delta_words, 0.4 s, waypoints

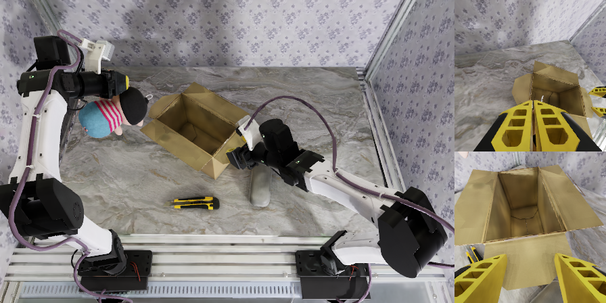R 32 749 458, -61 55 57, 70 4 71, 57. L -270 601 566, 55 57 61, 83 -33 -44, 0. Camera 923, 0 86 51, 100 0 0

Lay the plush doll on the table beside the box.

R right 67 up 14 near 29 tipnear 8 cw 24 tipright 3 open 23 L left 80 down 54 near 16 tipnear 4 ccw 6 tipright 9 open 1
